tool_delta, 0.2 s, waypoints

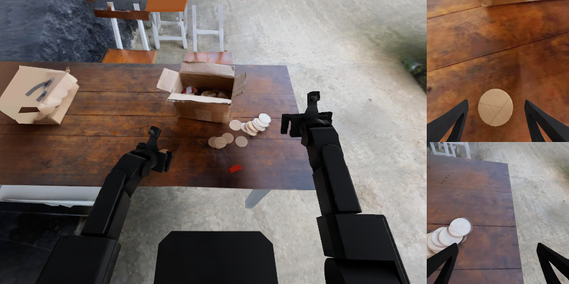R 298 517 391, 10 55 83, 99 -13 -3, 99. L -178 617 302, 21 76 61, 95 0 -32, 70. Base. Camera 641, 1 87 49, 100 -1 0

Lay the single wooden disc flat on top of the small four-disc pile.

R500500500 L495500503500499500499 B500500500
